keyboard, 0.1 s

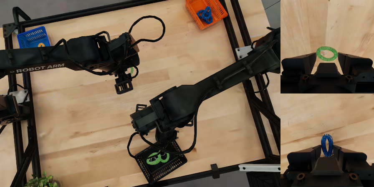R 69 641 10, -1 99 -17, 100 0 -9, 26. L -56 641 187, 33 94 10, -28 0 96, 47. Camera 714, -1 99 16, 100 1 0

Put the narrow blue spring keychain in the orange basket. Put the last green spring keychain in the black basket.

R> d9 w12 e1 x25 L> a5 r1 s14 e2 x44
